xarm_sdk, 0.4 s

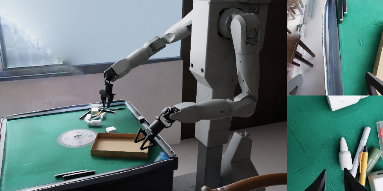R 598 -388 82, 24 34 -91, 82 -57 1, 25. L 594 267 127, 78 4 -62, -4 -99 -12, 89. Base. Camera 1055 1551 882, -33 -88 -34, -94 35 0
right.set_servo_cartesian([597.5, -387.6, 81.7, 179.7, -24.9, 55.3])
right.set_gripper_position(235)
left.set_servo_cartesian([593.6, 266.8, 127.2, -169.2, -50.8, -10.9])
left.set_gripper_position(843)
base.move(0.0, 0.0, 0.0)

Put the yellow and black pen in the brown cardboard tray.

right.set_servo_cartesian([607.9, -453.2, 67.7, 180.0, -25.0, 53.4])
right.set_gripper_position(283)
left.set_servo_cartesian([593.6, 266.6, 127.4, -169.2, -50.9, -10.9])
left.set_gripper_position(837)
